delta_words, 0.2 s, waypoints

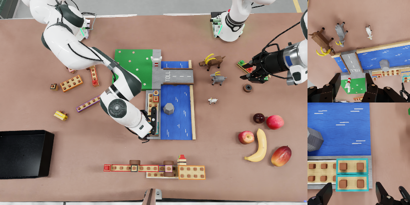R -46 950 192, 27 96 -1, -1 -1 -100, 80. L 382 714 388, -43 88 20, -29 8 -95, 49. Camera 1047, -2 94 33, 100 2 0

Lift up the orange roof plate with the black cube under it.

R left 26 up 18 away 15 tipaway 2 cw 3 tipleft 1 open 1 L right 0 tipaway 0 close 1
